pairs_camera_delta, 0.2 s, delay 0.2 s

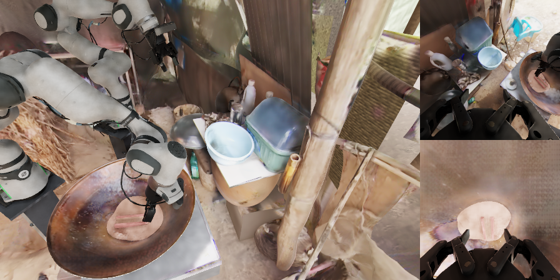R -252 280 879, -43 72 55, 7 63 -77, 89. L -177 -332 1030, 44 82 35, -48 55 -68, 89. Camera 907, 0 -78 -63

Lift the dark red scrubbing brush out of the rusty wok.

R: position x=-16 y=+27 z=+23 rotation rx=-0.1 ry=-0.7 rz=-0.6 grip=-18
